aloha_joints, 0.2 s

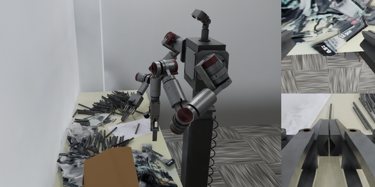R joints 123 -68 -124 -90 35 50 5, 441 -82 18, 55 57 -60, 71 -70 -1, 1. L joints 35 48 -65 -114 -80 129 -68, 319 451 166, 1 -4 -100, -4 -100 3, 82. Camera 516 1714 856, -10 -93 -34, -99 11 0
[0.605, 0.841, -1.138, -1.998, -1.404, 2.251, -1.185, 0.99, 2.138, -1.185, -2.167, -1.578, 0.608, 0.874, 0.094, 0.02]

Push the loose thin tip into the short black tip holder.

[0.605, 0.841, -1.138, -1.998, -1.404, 2.251, -1.185, 0.99, 2.171, -1.152, -2.183, -1.568, 0.697, 0.866, 0.037, 0.00]
